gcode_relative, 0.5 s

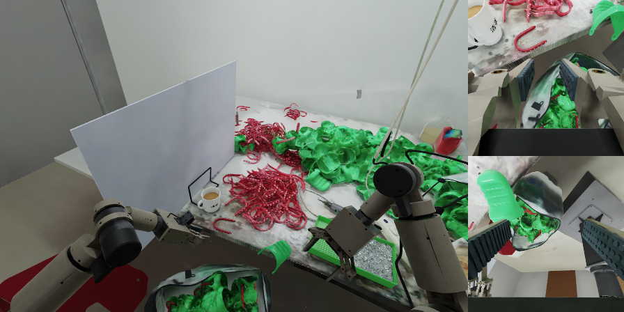R 483 -216 115, -9 43 -90, -86 -49 -14, 76. L 583 104 105, 40 -47 -79, -76 -65 0, 31. Base. Head 0 36. Camera 165 -2 695, 82 1 -58, 0 -100 -1

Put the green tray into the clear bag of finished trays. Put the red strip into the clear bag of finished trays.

T2 G91 G1 X0.0 Y0.0 Z0.0 A0.0 B0.0 C0.0 S30.2
M100 (base) 25.2 0.4 0.3
